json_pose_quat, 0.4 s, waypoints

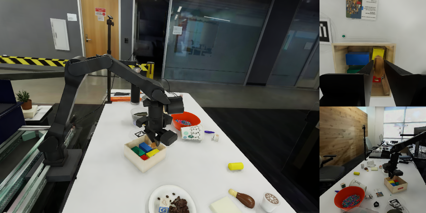R 383 25 82, 11 9 -99, 62 -79 0, 16. Camera 276 -506 499, 18 89 -41, 98 -15 11
{"arm": {"position": [0.383, 0.025, 0.082], "rotation": [0.023, -0.943, -0.327, -0.064], "gripper": 0.016}}

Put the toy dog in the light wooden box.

{"arm": {"position": [0.383, 0.025, 0.054], "rotation": [0.026, -0.944, -0.325, -0.061], "gripper": 0.003}}
